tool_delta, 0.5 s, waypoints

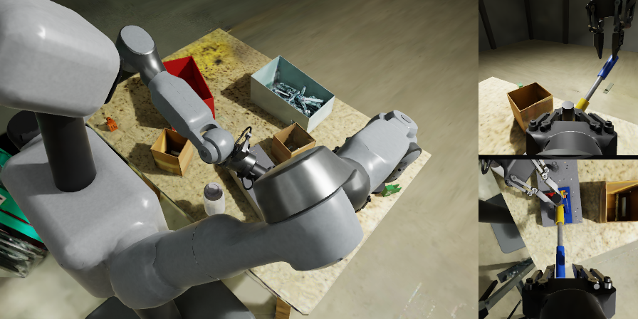R 250 797 418, -12 99 -7, 90 14 40, 35. L 175 870 537, 85 45 -26, -29 -1 -96, 22. Camera 1045, 0 79 61, 100 0 0

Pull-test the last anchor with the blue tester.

R499512476500499500501 L512486506502501500478
